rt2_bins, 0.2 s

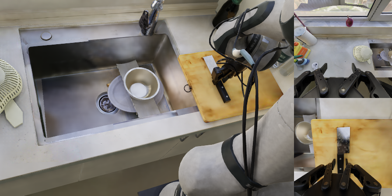R 376 -670 265, -2 -1 -100, 2 -100 1, 42. L 351 404 614, 48 -1 -88, -1 -100 1, 89. Camera 4 -8 1073, 37 -37 -85, -31 -92 26

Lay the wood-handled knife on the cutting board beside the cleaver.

0 128 134 147 128 128 126 134 128 128 128 128 128 128 0
